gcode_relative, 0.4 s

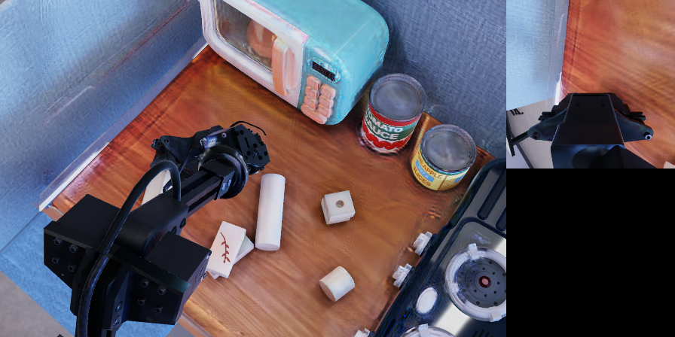R 305 176 31, -19 63 -75, 20 -72 -66, 30. Camera 101 -113 778, 32 25 -91, 62 -79 0

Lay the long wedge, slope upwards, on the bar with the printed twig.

G91 G1 X5.0 Y-19.4 Z6.1 A-3.2 B-1.0 C-0.4 S31.1
